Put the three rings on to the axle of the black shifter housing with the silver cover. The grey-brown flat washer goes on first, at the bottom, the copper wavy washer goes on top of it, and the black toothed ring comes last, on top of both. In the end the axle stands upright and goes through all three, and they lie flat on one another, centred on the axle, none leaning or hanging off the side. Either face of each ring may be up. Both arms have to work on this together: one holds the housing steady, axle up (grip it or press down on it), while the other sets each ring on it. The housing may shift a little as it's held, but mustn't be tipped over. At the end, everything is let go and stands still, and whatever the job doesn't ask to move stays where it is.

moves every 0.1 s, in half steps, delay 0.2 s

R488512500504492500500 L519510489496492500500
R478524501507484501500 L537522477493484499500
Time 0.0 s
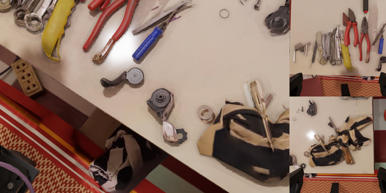C580 R563621251527587541584499446090 L454622323524589538586500448090

R463536500512474500495 L557534466488474500495
R456534504517468497495 L557542463486464499495
R460528506520468495494 L551536472490458499493
R462528510522466495492 L550538474490454499492
R461528513523464496494 L553542475488452500492
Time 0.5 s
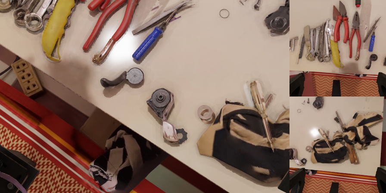C580 R558629250521586546590501456085 L464627316521592533588497453084

R461530513521464497500 L553542475488454500500
R459530513521462497495 L554544474488452500493
R457530513523462496495 L556544473489452501494
R457528513523462496500 L555544472489454501500
R454528512524462498495 L555544472489452501494
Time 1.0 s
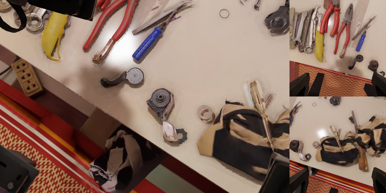C580 R551638250512581557596504474075 L477634309514595528596494472071

R454528512524462498495 L555540472490452499495
R456528511522464499500 L555534472490454499500
R453528510522462499495 L560530471492454498494
R453528510524462498495 L564530471492454498495
R452530508524462498500 L560532469493458499500
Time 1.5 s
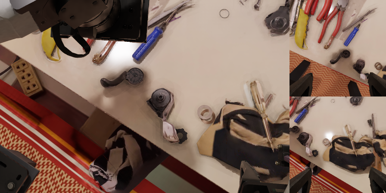C580 R543647250500576565600505494069 L489644301506598521600495494064

R451530507524462498495 L559534467491458500493
R451528507524462498495 L560536464488456500495
R454526507522464499500 L560534464488458500500
R451530507523462501495 L561536461486458499493
R448532506523462501495 L562538459485458502495
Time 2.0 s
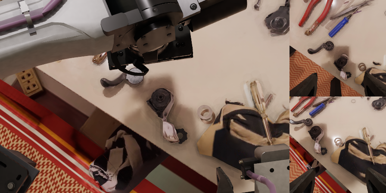C580 R536656251486569571599504515061 L503651294502599516599495516054

R448532506523464501500 L559536458485460502500
R450534505523466501500 L560540455485462502494
R451536507523468501500 L556542453483460503495
R451536507522470502500 L552540457484462504500
R454538507517476502495 L547552460486466503500
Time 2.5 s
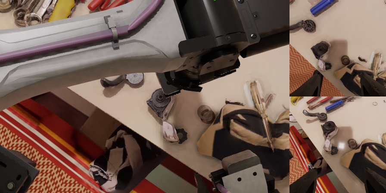C580 R529666251473563573594501534056 L517658287501600508593496537045

R459540509517482502495 L540562461487468505500
R473524508513488502500 L521550472490476506500
R477524508511494503500 L513550479491482505495
R479526512509498504500 L507548484495486503495
R474534507506498506500 L500554488497490504500
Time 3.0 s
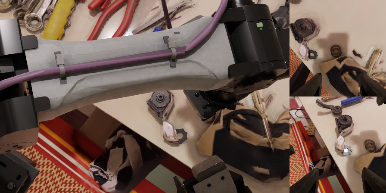C580 R522676251466559573589497545052 L526668280500600501586499552043

R481528506504500507500 L491564489497494506500
R493510508505502504500 L490554490498496508500
R498502508 L491546491498498508500
R497500504 L491540491498498508500
R496500500 L486542492498498508500
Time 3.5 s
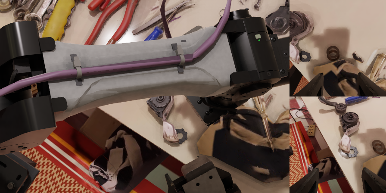C580 R519681252464557574589496546052 L528675280502600500583498555039

R494502497 L483542491497498511500
R491502496498500505500 L483536491497498511500
R491502496498500505500 L483532491498498508500
R491502496498500505500 L481534490499498510500
R491502496497500506500 L481534490499498510500
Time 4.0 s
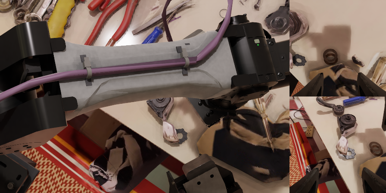C580 R519681253465556575589494546052 L529679280503600500583497555039

R491502496497500506500 L485528490498498508500
R493502495497500506500 L484524493498498508500
R493502495 L482522492497498511500
R493502495 L480520493497498511500
R494502497 L480520493497498511500
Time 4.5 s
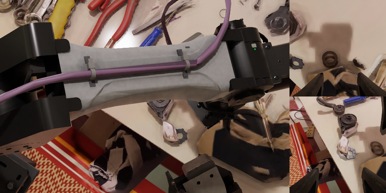C580 R519681253465556575589495545052 L529682279504600500583497556039

R493502495 L480520493497498511500
R494502497 L480520493498498513500
R494502497 L477520492498498513500
R494502497 L478520494498498513500
R494500497 L478518494498498513500
R494500497 L478518494498498513500
R494500497 L477518492498498513500
R494502497 L480518493497498511500
R494502497 L478518494498498513500
R495502496 L475520484498498513500
R495502496 L473522476498498513500
R495500496 L472530474498498513500
R494500497 L475534480499498510500
R494500497 L478534489498498508500
R495502496 L481534495499498507500
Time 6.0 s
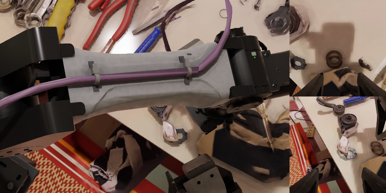C580 R519681253465556575589496545052 L528684277502600500583498555039

R494502497 L484534495499498507500
R494502497 L484536495499498507500
R495500496 L484532495499498510500
R495502496 L481534495499498510500
R495502496 L481534495499498510500
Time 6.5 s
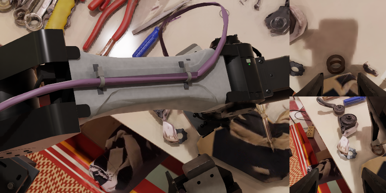C580 R519681253465556575589496545052 L528688277503600500583497555039

R494500497 L481534495499498510500
R494500497 L481536495499498510500
R495500496 L479538496497498511500
R495502496 L478534494498498513500
R495502496 L478528494498498513500
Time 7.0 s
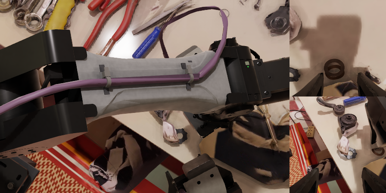C580 R519681253465556575589496545052 L528690277504600500583497555039

R495500496 L478522494499498510500
R495500496 L478518494499498510500
R494500497 L478518494499498510500
R494500497 L478516494499498510500
R495502496 L478516494499498510500
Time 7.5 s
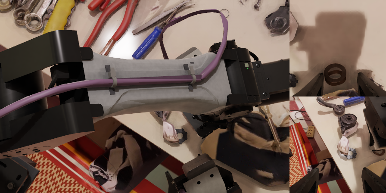C580 R519681253465556575589496545052 L528692277503600500583497555039

R495502496 L478516494499498510500
R495502496 L476516495499498510500
R495500496 L476516495497498511500
R494500497 L481512495499498510500
R494500497 L484510495499498510500
R495502496 L484510495499498510500
R495502496 L484510495499500510500
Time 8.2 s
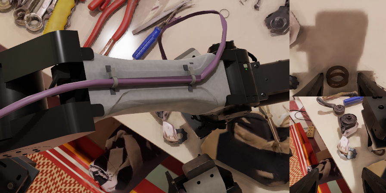C580 R519681253465556575589496545052 L527693276503600500583498556039

R495502496 L484510495499500510500
R495500496 L484510495499500510500
R495500496 L484510495499500510500
R494500497 L484510495499500510500
R494500497 L484508495498500508500
R495502496 L484508495499500507500
R495502496 L484508495499500507500
R495502496 L481506499499500507500
R495500496 L478502501499500507500
R495500496 L478502501499500507500
R494500497 L478502501499500507500
R494500497 L478506501499500507500
R495502496 L478508501499500507500
R495502496 L478506501499500507500
R495502496 L478506498499500507500
R494500497 L478506498499500507500
R494500497 L478506498499500507500
R495500496 L478506501499500507500
R495502496 L478506501499500507500
R495502496 L478506498499500507500
R495502496 L478506498499500507500
R494500497 L478506498499500507500
R494500497 L478506498499500507500
R495500496 L478506498499500507500
R495502496 L478506498499500507500
R495502496 L481506499499500507500
R494502497 L484506500499500507500
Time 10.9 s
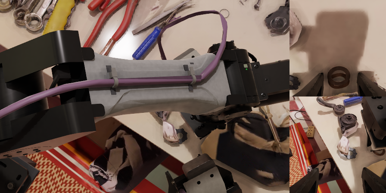C580 R519681253464556575589496545052 L527693276502600500583499556039

R495500496 L484506500499500507500
R495500496 L486506499499500507500
R495500496 L486506499498500505500
R494502497 L486506499499500507500
R494502497 L486506499499500507500
R495502496 L486506499498500505500
R495500496 L486506499498500505500
R495500496 L486506499498500505500
R495500496 L486506499498500505500
R495502496 L493502499498500505495
R494500497 L500500500498500505495
R494500497 L503500501500500504492
R496500497 L510498501501500502492
R495502496 L513498502500500500492
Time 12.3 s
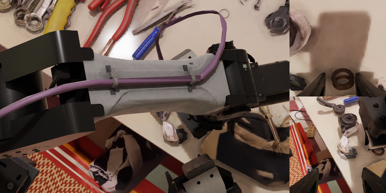C580 R519682253464556575589496545052 L525693276499600499583501556033

R495502496 L512498505500500500492
R496500497 L514498504501500497492
R496500497 L514500504501500497495
R496500497 L514472504501500497495
R496500497 L514444504501500497506
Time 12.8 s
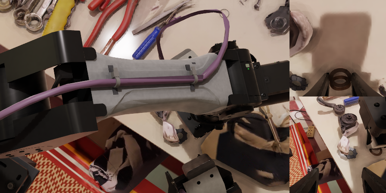C580 R519682253464556575589496545052 L525693276497600499583503556025

R496500497 L516414505
R496500497 L524392505501500490500
R496500497 L522380506502500487500
R496500497 L519394505502500487500
R496500497 L492406511503506485500
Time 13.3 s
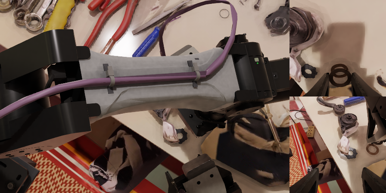C580 R519682253464556575589496545052 L524686276492600498583507556025

R495500498 L464422518503512485500
R495500498 L440428524502518487500
R489496518 L436442533503520485500
R484496537501498502500 L440458536502522483500
R489496538 L463470528504520482500
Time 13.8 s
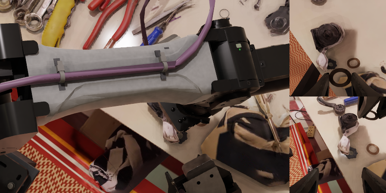C580 R518682253464556574589497546052 L515676277491600497585509552025

R496494559502504499500 L498488522504516479500
R498492574503506496500 L526500518505512476500
R500490569504506495500 L533502518506506478500
R514492566510510494500 L538500518506504478500
R522494563514512492500 L540500519507502476500
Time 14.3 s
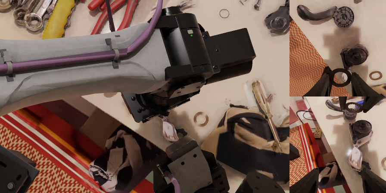C580 R511684259456559568585503552052 L502676279489599496589512544025

R519504554514508492500 L539498517506500478500
R514510542514506492500 L538490518507500480500
R515510535516506491500 L540482519506500478500
R510512526514506492500 L539480517505500481500
R508506523512504493500 L538480518505500481500
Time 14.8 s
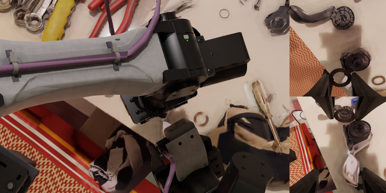C580 R512689265458559569587504549052 L502679279490599497590510543025

R511500524512504493500 L535480517505500481500
R513500523512504493500 L535480517505500481500
R510504517510504494500 L535480517505500481500
R508506514509502495495 L535480517506500483500
R507506512507502496495 L534480515505500484500
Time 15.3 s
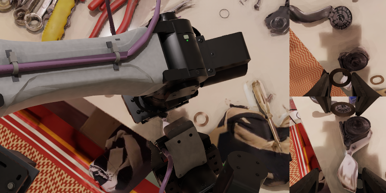C580 R512692266460558571587501549052 L503680279491600497590509543025

R505506509505502497495 L531480515505500484500
R505506504 L530480513505500484500
R503506501 L530480513505500484500
R502504499 L527480512504500486500
R502506499 L527480512504500486500
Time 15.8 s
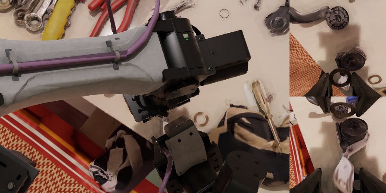C580 R513693268461556573587498549045 L504680280493600497590508543025

R502506499 L526480513504500486500
R502506499 L527480512504498486500
R502504499 L527480512504498486500
R502506499 L526480510504500486500
R502506499 L526480510504500486500
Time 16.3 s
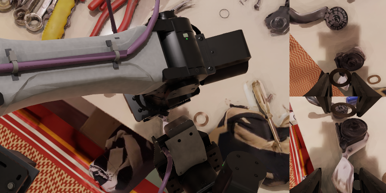C580 R513693268461556573587498549045 L504680280493600497590508543025

R502506499 L526480510504500486500
R502506499 L526480510504500486500
R502504499 L526480510504500486500
R501504497 L526480510504500486500
R501504497 L526480510504500486500
R501504497 L526480510504500486500
R501504497 L525480511504498486500
R501504497 L521480509503498489500
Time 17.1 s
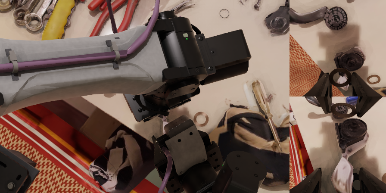C580 R513693268461555573587498549045 L504680280493600498590507543025

R501504497 L516484507502500492500
R501504497 L511490503
R501504497 L508494502
R501504497 L506494503
R502502499497502499495 L508494502
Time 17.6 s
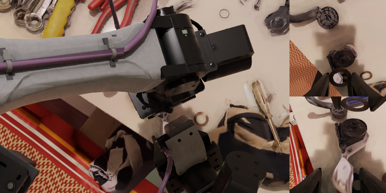C580 R513693268461555573587498549045 L506678281497600499590503543025

R500502500497502499495 L505494502
R499500498496502500492 L505494502
R499500498497500502492 L505494502
R499502498497500502492 L505494502
R499502498498500501492 L505494502
R500500500498500501492 L505494502
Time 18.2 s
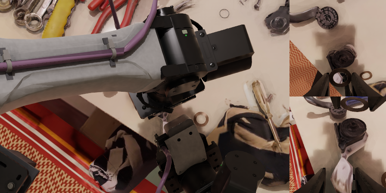C580 R513693268462556573588497548034 L506678281497600499590503543025

R500502500498500501492 L505494502
R499502498498500501492 L504496503
R499502498498500501492 L503496501
R499502498498500501495
R500502500498500501506
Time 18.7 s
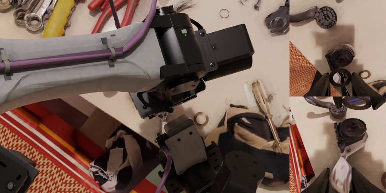C580 R513693268462556573588497548025 L507678281498600499590502543025

R500502500
R499502498
R499500498
R499502498
R500502500 L501508502
R499502498 L500516504
L500516504
L497524502
L493528499
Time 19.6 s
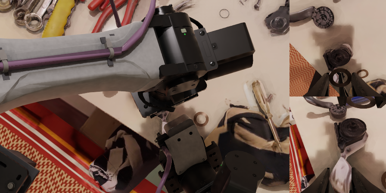C580 R513693268462556573588497548025 L508677282500600499590500543025

L490530499
L487534498498500505500
L487536498498500505500
L486538496498500508500
L487536498498500508500
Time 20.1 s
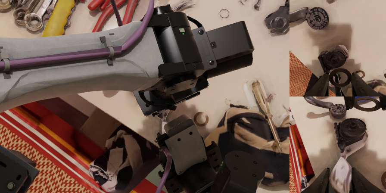C580 R513693268462556573588497548025 L508679282502600500590498543025

L487534498498500508500
L486534496498500508500
L484534495497500511500
L484532495497500511500
L484530495497500511500
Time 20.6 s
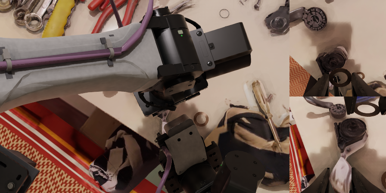C580 R513693268462556573588497548025 L509680282503600500590497543025

L484530495497500511500
L484530495497500511500
L484530495497500511500
L484530495497500511500
L484528495496500509500
L489520497498500505500
L495508498
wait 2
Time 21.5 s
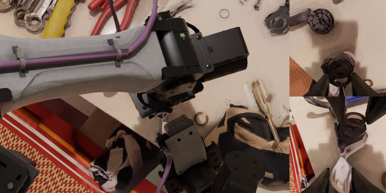C580 R513693268462556573588497548025 L507683282499600499590501543025

hold
L498504501
L498508501
L498508501
L501510502
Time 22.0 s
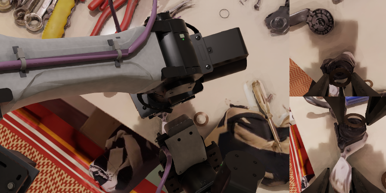C580 R513693268462556573588498548025 L507684282499600499590501543025

L501510502
L501510502
L500510500
L498508501
L498506501
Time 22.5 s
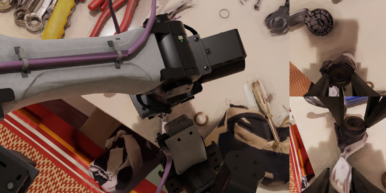C580 R513693268462556573588498548025 L507685282500600499590500543025

L498504501
hold
L498504501
L498504501
hold
L498504501
L498504501
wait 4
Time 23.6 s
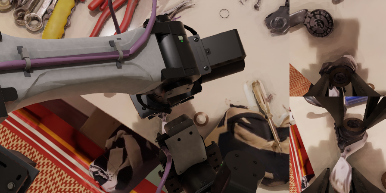C580 R513693268462556573588498548025 L507685282499600499590501543025

hold
L500500500500500500514
L502500499500500500514
L502500499500500500509
hold
L502482499
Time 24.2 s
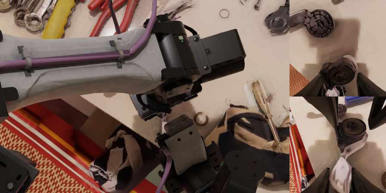C580 R513693268462556573588498548025 L507686282499600499590501543038

L502464499
L502446499
L504432500
R494500501500502500500 L502434499
R489500504500504500500 L497440499
R484500504498506501500 L496452497
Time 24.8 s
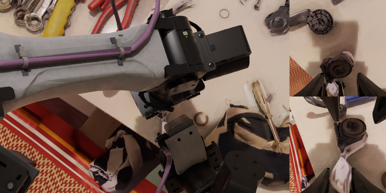C580 R513693268462556573588498548025 L507682282498600499590502543038

R486502503500510500500 L499460498
R490502503500512500500 L500466500
R492502502500512500500 L503468501
R499500503500512500500 L504468500
R504502503500510500500 L504468500
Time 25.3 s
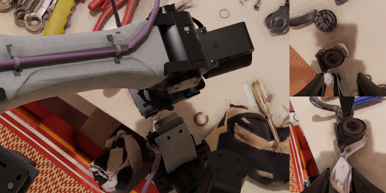C580 R509693269462557573588498547025 L506679282496600498590504543038

R505502502500508500500 L504468500
R507502501500506500500 L504468500
R507502501502506499516 L504468500
R507502501502506499516 L504468500
R507502501501504497510 L505470502
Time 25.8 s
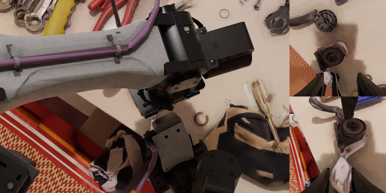C580 R508693269463557574589499545028 L506679282496600498590504543038

R507502501 L505480502
R507502501 L502494499
R507502501
R507502501
R506502499
